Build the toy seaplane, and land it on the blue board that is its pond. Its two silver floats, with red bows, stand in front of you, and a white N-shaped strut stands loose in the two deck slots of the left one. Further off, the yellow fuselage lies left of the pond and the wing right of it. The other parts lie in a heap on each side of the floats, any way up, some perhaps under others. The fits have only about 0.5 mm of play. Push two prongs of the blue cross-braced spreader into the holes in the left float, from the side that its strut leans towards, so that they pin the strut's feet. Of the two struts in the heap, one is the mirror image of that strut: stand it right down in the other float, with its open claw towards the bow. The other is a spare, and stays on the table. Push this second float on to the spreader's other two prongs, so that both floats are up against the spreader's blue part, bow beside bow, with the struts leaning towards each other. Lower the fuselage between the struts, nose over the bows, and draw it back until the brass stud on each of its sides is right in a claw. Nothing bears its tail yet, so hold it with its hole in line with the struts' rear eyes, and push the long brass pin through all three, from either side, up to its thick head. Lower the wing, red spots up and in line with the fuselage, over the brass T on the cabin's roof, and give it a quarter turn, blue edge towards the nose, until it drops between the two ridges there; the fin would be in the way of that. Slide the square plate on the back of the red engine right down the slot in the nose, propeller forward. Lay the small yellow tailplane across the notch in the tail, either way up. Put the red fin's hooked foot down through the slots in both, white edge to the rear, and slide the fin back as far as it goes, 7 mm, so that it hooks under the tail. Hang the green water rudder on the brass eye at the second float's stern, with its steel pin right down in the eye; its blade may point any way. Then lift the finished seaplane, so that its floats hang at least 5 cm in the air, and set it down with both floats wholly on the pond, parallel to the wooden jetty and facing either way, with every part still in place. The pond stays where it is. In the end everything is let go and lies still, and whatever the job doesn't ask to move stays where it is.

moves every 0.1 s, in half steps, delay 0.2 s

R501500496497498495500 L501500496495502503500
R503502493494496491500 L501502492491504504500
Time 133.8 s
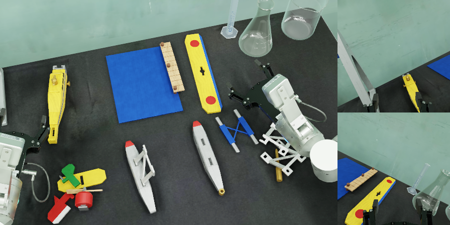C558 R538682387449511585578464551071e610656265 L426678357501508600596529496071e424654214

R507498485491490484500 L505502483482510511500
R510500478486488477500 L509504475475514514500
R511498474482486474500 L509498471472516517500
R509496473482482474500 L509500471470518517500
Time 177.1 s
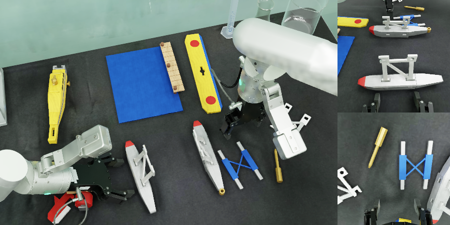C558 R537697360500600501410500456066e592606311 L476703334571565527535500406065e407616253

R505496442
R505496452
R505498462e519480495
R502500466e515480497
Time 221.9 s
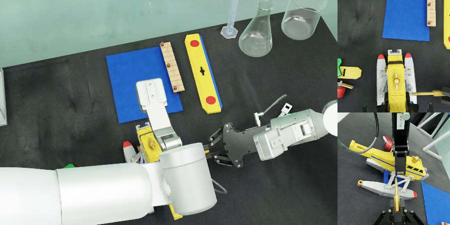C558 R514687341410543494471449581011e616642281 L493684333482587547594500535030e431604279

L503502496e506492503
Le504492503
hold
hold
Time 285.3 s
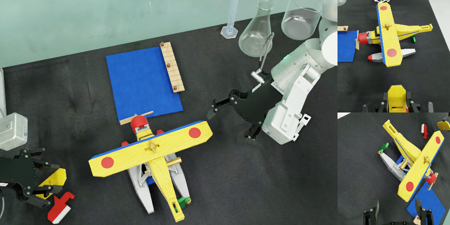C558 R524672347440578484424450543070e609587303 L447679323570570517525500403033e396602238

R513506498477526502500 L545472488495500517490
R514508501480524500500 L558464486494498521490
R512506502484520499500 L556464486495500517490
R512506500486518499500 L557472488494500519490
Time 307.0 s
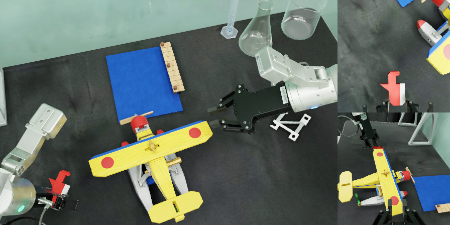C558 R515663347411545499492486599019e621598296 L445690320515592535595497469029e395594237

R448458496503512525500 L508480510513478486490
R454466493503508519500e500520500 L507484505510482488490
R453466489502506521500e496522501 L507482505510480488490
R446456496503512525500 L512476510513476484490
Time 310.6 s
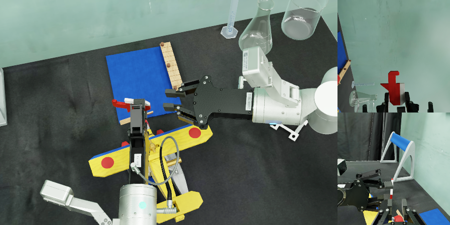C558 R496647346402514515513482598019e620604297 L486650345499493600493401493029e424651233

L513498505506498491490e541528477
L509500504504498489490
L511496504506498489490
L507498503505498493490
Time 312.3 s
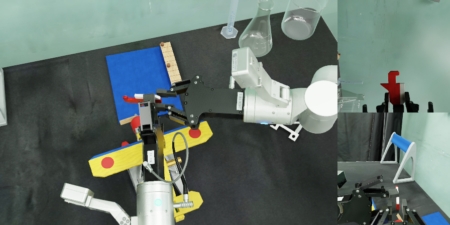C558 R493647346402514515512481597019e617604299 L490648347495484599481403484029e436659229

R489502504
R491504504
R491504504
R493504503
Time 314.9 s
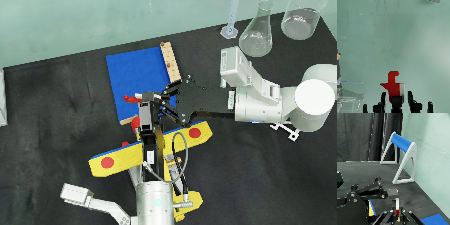C558 R489648347402514515512481597005e615605300 L490648346495485599481403484041e435659228

R503502496505498495495 L493516460495506513530e471492458
R503504494508498491495 L487514471494512521530e454480465
R504506489515494485495 L473514481493514527519
R505510483521490477495 L472512487494516531500
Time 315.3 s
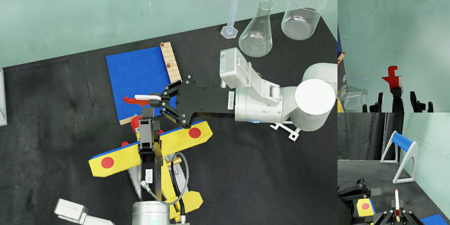C558 R489648347402516514511479597005e615604300 L490650339500486599487402486059e430657223

R506508481523488476495 L474510489496518534500
R506508479525486476495 L475510491496518534500
R508510479525486474495 L475510491496518534500
R508510479523486474495 L475510491496518534500
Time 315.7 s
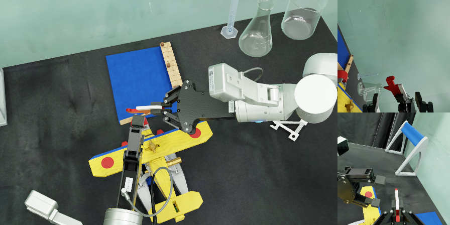C558 R490650343405529510499464593005e616600300 L485653336514491599507401490070e417648220

R506508479523484476495 L475512491498518534500
R506508481523484476495 L475512491498520532500e461452480
R504510478523482476495 L473514491498520532500e467452480
R502508476523480476495 L471512492500518533500
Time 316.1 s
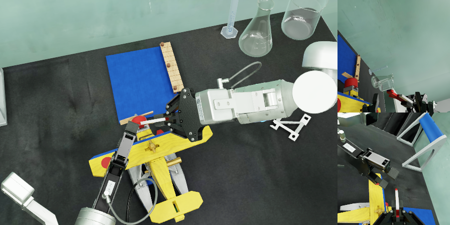C558 R492653339411545507481450585005e616595300 L481655334529499596529405490070e406637218

R504510478523480476495 L472512495500518533500
R504508478523480476495e489486504 L472512495500520533500
R504510476521478475495e487486506 L472514495502520531500
R500506476521478477495 L472514495502520531500
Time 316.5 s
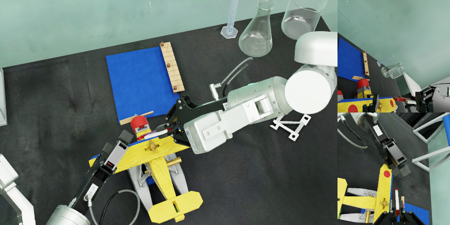C558 R494656334420560504460442572005e614590301 L476658332543508590548414485070e400628215

R502506478521476477495 L472516495502520531500
R504508476519476477495 L472514497504520531500
R504510478519476477495 L472516497503522529500
R504510478519474477495 L472514495503522529500
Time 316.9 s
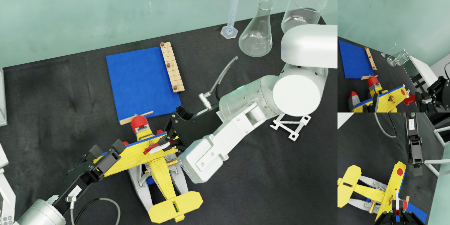C558 R495657330430571502442441557005e611587302 L473660331552516584561425475070e397621213

R504510478517474477495 L470514496505522529500
R504510478517474477495 L472516497505524527500
R506510479515474476495 L472516499505522527500
R506512477515472476495 L472516499505522527500
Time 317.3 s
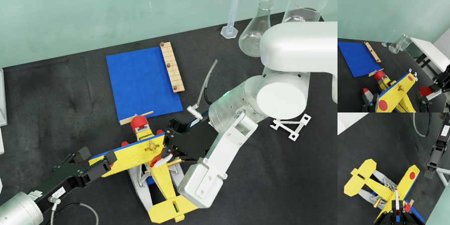C558 R496660326444583500422448535005e605581304 L468664329563527573571442460070e395616213

R504512478515472476495 L474514497505524525500
R506512481513472476495 L474516497505524525500
R505510483513472476495e458488508 L474516497505526525500
R505510483512472478495e458490508 L474514497506526523500
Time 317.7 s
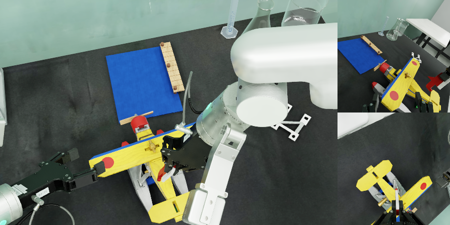C558 R498662320459591498409460514005e597576305 L463668328569537562572458445070e395614215

R500510478510470479495 L473514501506526523500
R504514480508470477495 L476516500506526523500
R504514480509470475495 L476514500508528522500
R506516481509472475495 L476514498506528522500
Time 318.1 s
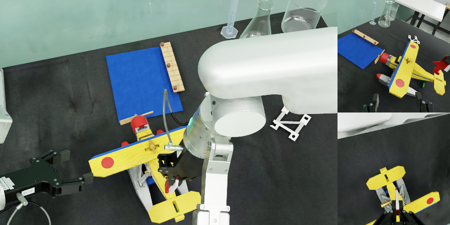C558 R500665316475597499403475491005e589573307 L458671326573548549565473429070e395614219

R504516480506472477495 L476514500506528522500
R505516483504472478495 L478512500508528520500
R502512488503480484495 L478514500507528520500
R501508494504488491495 L480512498505524517500
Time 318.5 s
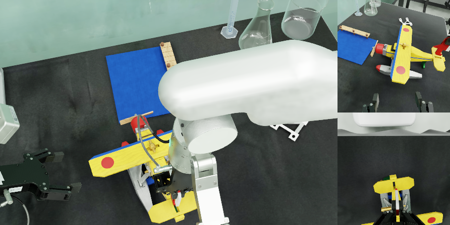C558 R501668312491600500404491473005e579571307 L454674325573557538554485417070e395614224

R500506498501492494495 L486506501504518511500
R500504498e483482491 L490506500502516509500
Re486478489 L490510498502516509500
R501500504 L490508498504516509500
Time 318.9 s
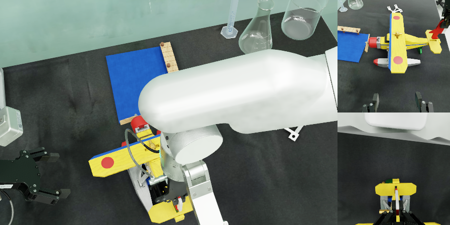C558 R502669310499600500408499462005e573570307 L449677324572564526538495408070e396614230

L490508500502512509500
L492506500503510507500
L494506499503510507500
L496504499499506504500
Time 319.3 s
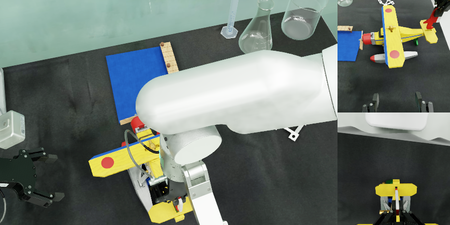C558 R502669310499600501408500462005e572568306 L447678324570568521530498405070e397614233

Re495490495
Re495490495
hold
hold
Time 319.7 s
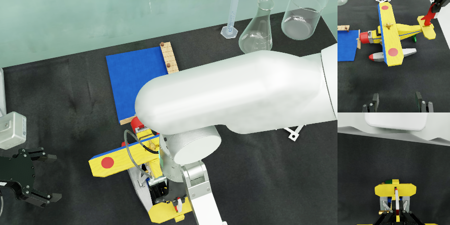C558 R502670310499600501408499462005e571567306 L446679324569570518526500403070e397613234

hold
R502502500
R502504500
R500506500
R500508500
R500508500
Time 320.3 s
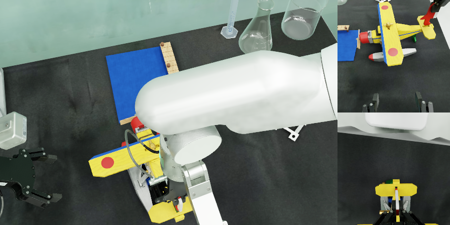C558 R502670311499600501408499462005e571567306 L446679324569570518525500403070e397613234

R500508500
R500508500
R500508500
R500508500
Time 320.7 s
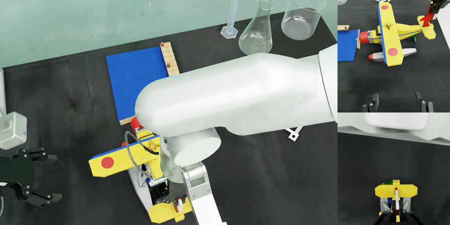C558 R502671311499600501408499462005e571567306 L446679324569570518525500403070e397613234

R500508500
R500508500
R500508500
R500506500
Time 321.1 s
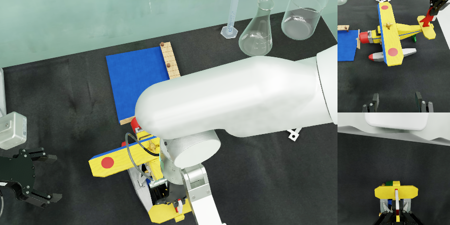C558 R502672311499600501408499462005e571568306 L446679324569570518525500403070e397613234

hold
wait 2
R500504500
R500508500
R500510500
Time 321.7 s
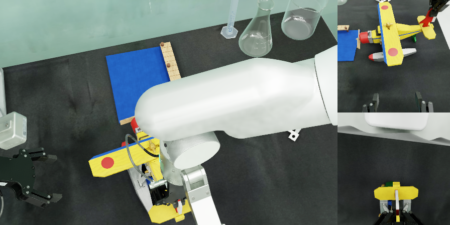C558 R502673311499600501408499462005e570568306 L446679324569570518525500403070e397613234

R500512500
R500512500
R500510500
R500510500
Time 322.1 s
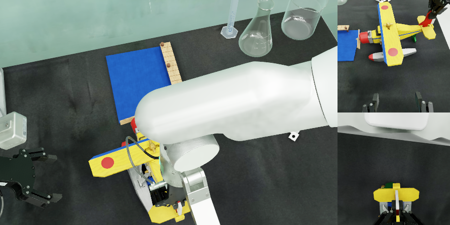C558 R502675311499600501408500462005e570569307 L446679324569570518525500403070e397613234

R500508500
R503504496
R503502494
R503502493
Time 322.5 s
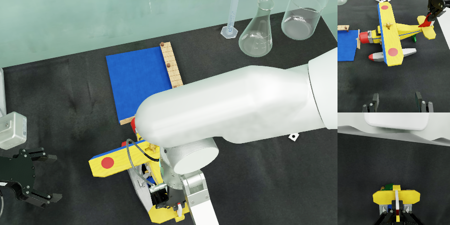C558 R502677311499600501408500462005e569570307 L446679324569570518525500403070e397613234

R503500494
R503498494
R503498494e507506503
R503498494e507508503
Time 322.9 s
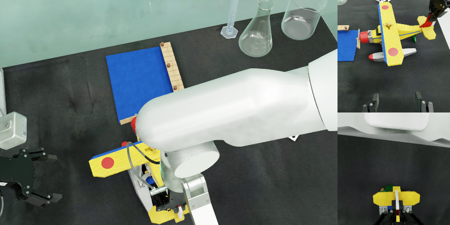C558 R502677310499600501408500462005e569570307 L446679324569570518525500403070e397613234

R501498492
R501498494
hold
hold
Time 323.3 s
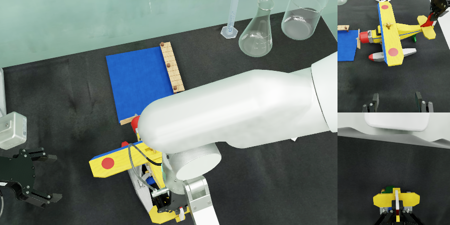C558 R503677309499600501407500462005e570571307 L446679324569570518525500403070e397613234

hold
R500500498500502500514
R500500498500502500510
R500500500500500500508
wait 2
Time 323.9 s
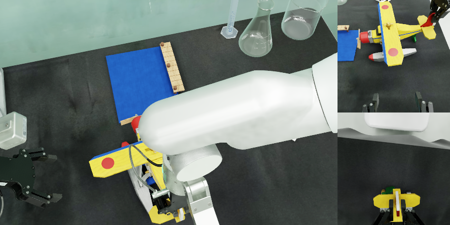C558 R503677308499600501407500462014e571571307 L446679324569570518525500403070e397614234

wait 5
R500490500 L511510504502498498494
R500482500 L525520509503498496494
R500472502498502502500 L543536510501496492500
R502466502 L554546514502494490500
R501466504500502502500 L555550512501494492500
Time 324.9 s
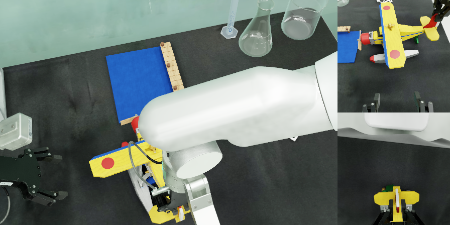C558 R503674309499600501407500463015e571570307 L450681325570568520527501404065e398615235

R504474511499508506540 L555548512501494492500
R509482516497514507540 L554548514502494490500
R510486520495516507537 L556550515502494490500
R508492512497510506518 L537534507501496494500
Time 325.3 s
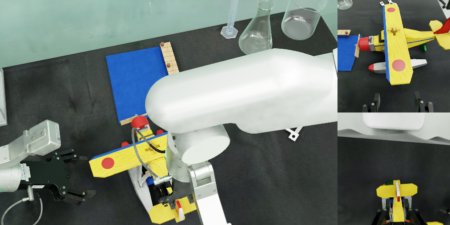C558 R503669310497600499406496467036e575568306 L460690329573563525532501405065e401621238

R513500517494514509507 L537534507501496494500
R518506524492522513500 L544540516501492492500
R520506522492522509500 L545538510500494492500
R523514519490524510500 L530526504501498494500
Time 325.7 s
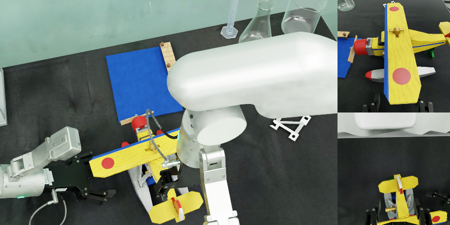C558 R505667314490599497403489477063e582568306 L469697332575559529536501407065e405626241

R525520521487528514500 L517518505
R535530521483532515500 L510512502
R533532518483532515500 L504506501
R536538517483532515500
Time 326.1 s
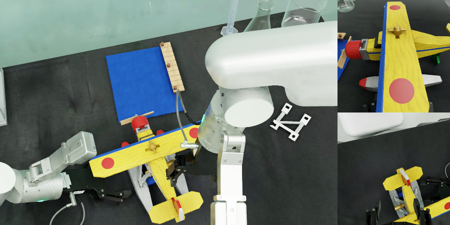C558 R509670319479598492402479496063e591572306 L475702333577556531537500407065e408630243

R534540515481530515500
R536542513479530512500
R534542513479530512500e550556491
R531542510477530512500e547558488
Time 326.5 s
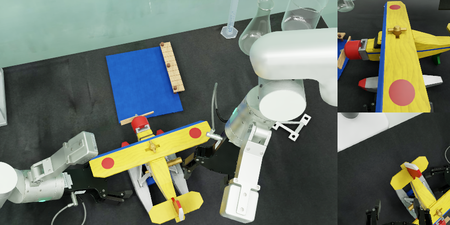C558 R515676322466593486407469520063e602580305 L475702334577556531537500407065e408630243

R527542509477530514500
R522538510477528512500
R524538513475528512500
R520536514473528511500
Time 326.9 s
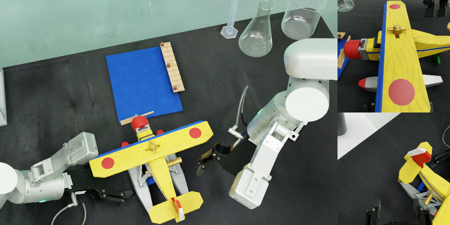C558 R520684325454587481417466544063e610589303 L475703334577556531537500407065e408630243

R517536515474528509500
R507532518474526509500
R502530521474526509500
R492526523472524509500
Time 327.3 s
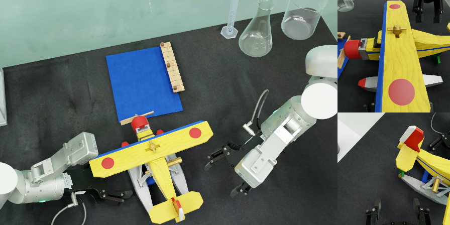C558 R523690328443578476431469565063e612596303 L475703334577556531537500407065e408630243

R483522525472522509500
R470522531472522507500e465550514
R463524536472522507500e456556516
R453524534474520507500
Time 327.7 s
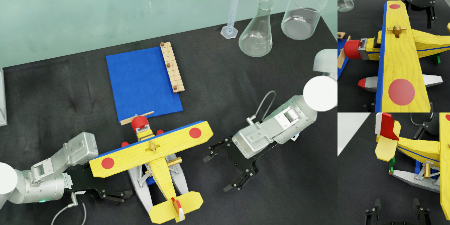C558 R521694334433569472446480582063e608603305 L475703334577556531537500407065e408630243

R456524530480514507500
R461520523485510505500
R475514514491506502500
R478512510494504501500
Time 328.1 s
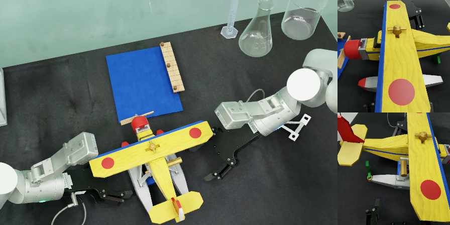C558 R513698341426561471458492590063e599612307 L475703334577556531537500407065e408630243

R478510510494504501500
R478510510493504503500
R482510507493504503500
R485508505
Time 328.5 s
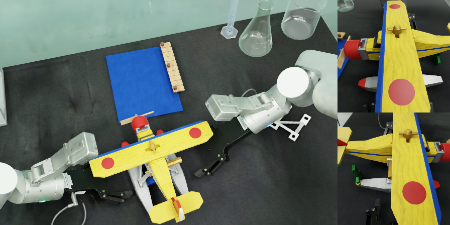C558 R509700344424558471461496592063e593617308 L475703334577556531537500407065e408630243

R485506503496502501500
R489504502
R489506502
R487506504498502502500
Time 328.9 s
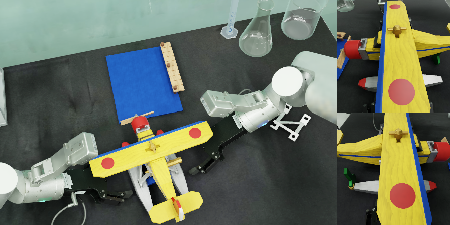C558 R507701345423557471463499593063e589620308 L475703334577556531537500407065e408630243

R489504502
R494502499
R496500497
R496498497
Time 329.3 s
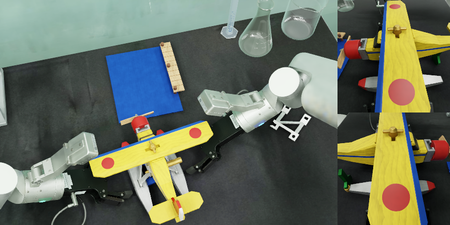C558 R505702346423556471464499593063e587621308 L475703334577556531537500407065e408630243

R496498497
R496498497
R496500497
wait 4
R496500499497500506500 L504500501504498491500
R493500497495500513500 L509502504505498483500
R493504497495500513500 L508506501502498488500
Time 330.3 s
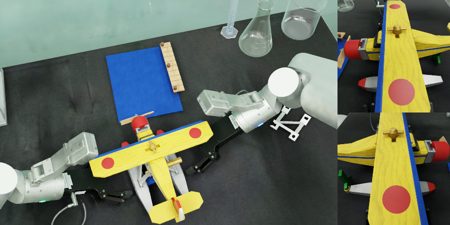C558 R505702346422556471464500593063e587621308 L475703334577556531537500407065e408630243

R493506497494500509500 L506502503
R492504499 L504496503499500504500
R494504499 L501496504499500508500
R494500499 L502494502496502509500
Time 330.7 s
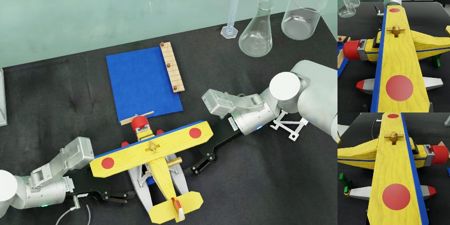C558 R503702345418548468464500593063e584626307 L477703334580550533538499407065e410633243

R494500497 L502496502496500509500
R496500497 L502494502498500510500
L502496502496500509500
L504494503496500509500
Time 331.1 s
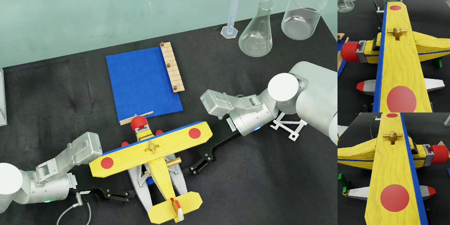C558 R502702345418547469464500593063e583627307 L477703334577556531538500408065e409631244

L504494503498500510500
L504494501499502508500
L506494501497502507500
L506494501
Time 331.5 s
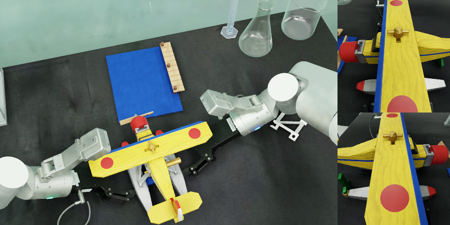C558 R502702345418547469464500593063e583627307 L477703334572562530538500408065e408629245

L506494501
L506494501
L506494501
L506494501
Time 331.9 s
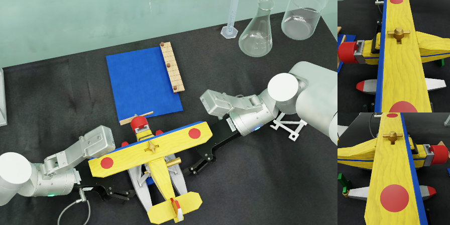C558 R502702345418548469464500593063e583627307 L477703334570565529538500408065e408628245

L506494501
L504494501
L504496501
R506496501 L498492500
R513492505 L494486497
R526482505500508498478 L473476491502502498506
R536478505499516494478 L452470485500502500506
R539476497498520489485 L432466483499502504505
R532478492498524487500 L432462483499504506500
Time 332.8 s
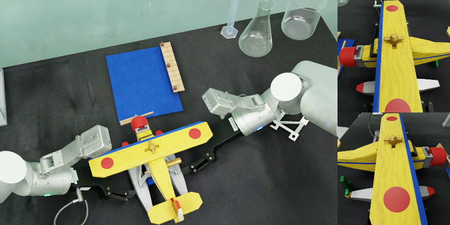C558 R504700345417548471467501594050e588624307 L475699332572564527536500407068e406626244

R525482488498520489500 L441466487
R525482486498520489500 L443464487499504504500
R527484489498524489500 L440460483499506506500
R527482489498522491500 L439460489501504506500
